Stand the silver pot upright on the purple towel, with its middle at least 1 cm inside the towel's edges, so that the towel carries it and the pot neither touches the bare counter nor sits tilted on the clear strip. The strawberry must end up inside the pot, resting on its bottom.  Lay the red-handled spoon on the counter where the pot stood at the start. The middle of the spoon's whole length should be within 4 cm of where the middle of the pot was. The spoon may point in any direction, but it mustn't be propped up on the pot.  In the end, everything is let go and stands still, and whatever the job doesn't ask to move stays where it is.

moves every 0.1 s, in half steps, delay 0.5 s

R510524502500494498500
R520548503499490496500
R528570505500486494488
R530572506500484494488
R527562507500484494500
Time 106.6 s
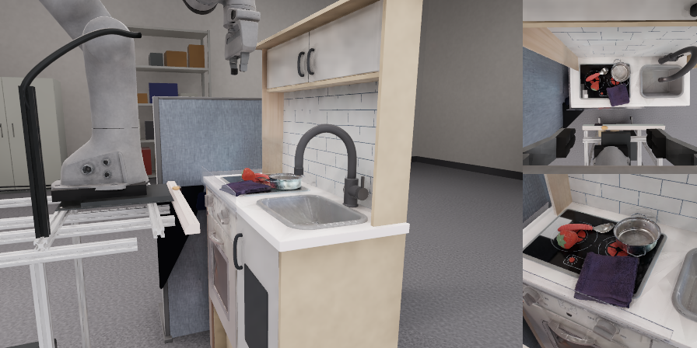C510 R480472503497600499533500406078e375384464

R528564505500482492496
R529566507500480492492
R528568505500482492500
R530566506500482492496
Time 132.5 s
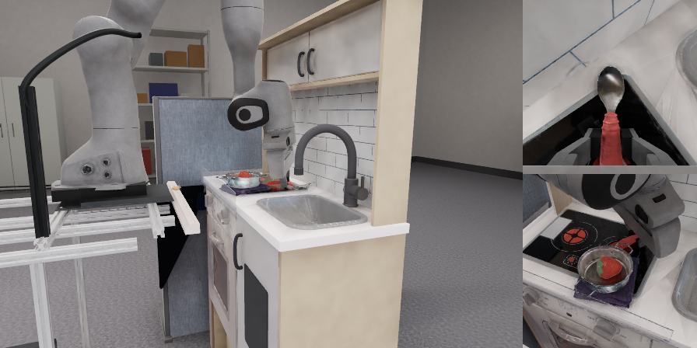C510 R513551501513599508476510403019e463404484

hold
hold
hold
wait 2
R497472497
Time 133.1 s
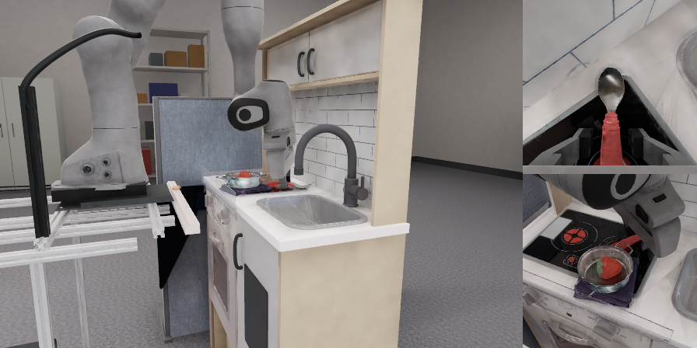C510 R513551501513599508476510403037e463404484

R493444496
R472416487497486503516
R453414482493474504516
R438432476489468503522
R436450477489466503512
R435460479490470506521
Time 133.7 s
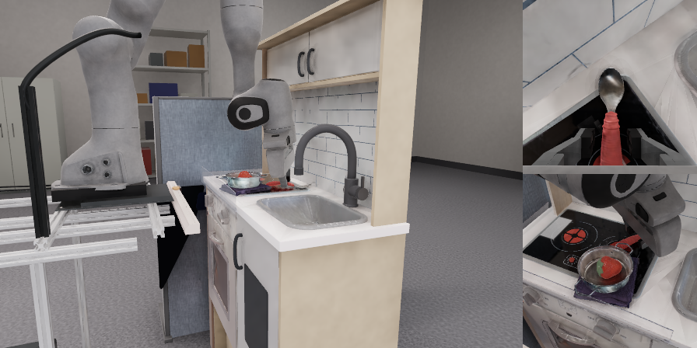C510 R513548501513599508476511403035e461402484

R439458474491472504513
R463472482494484500508
R487490495
R506504501
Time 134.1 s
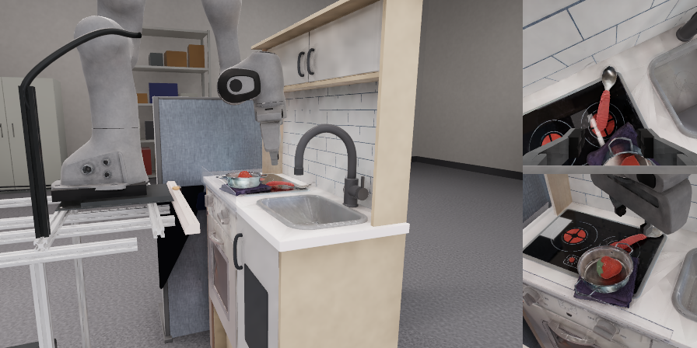C510 R504533497510599504496505400061e443388482

R506504501
hold
hold
hold
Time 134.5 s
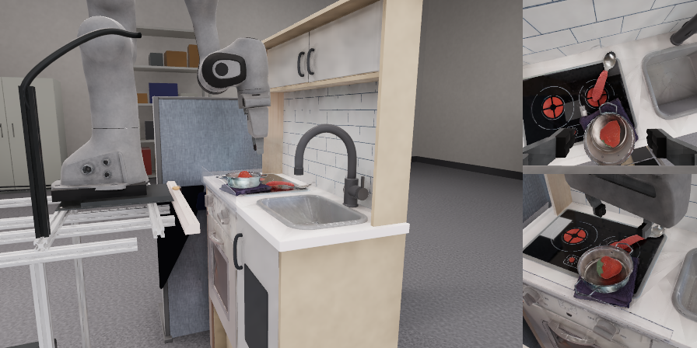C510 R494526493507600501511500401078e430382480

hold
hold
hold
hold
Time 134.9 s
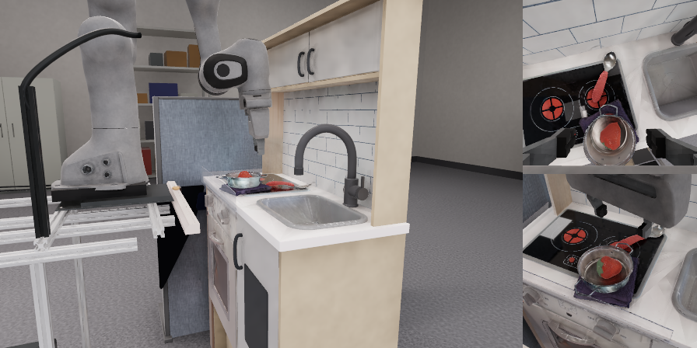C510 R494526494507600501511500401077e432383480

hold
hold
hold
hold
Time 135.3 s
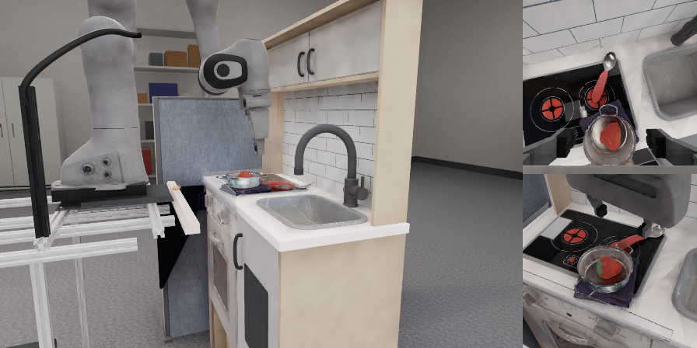C510 R494526494507600501511500401077e431383480

hold
hold
hold
hold
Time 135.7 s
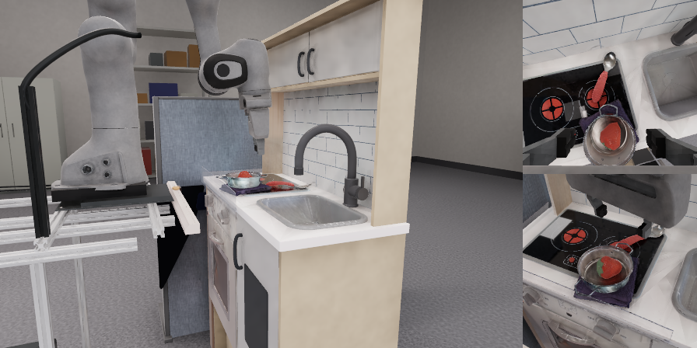C510 R494527494507600501511500401077e432383480

done
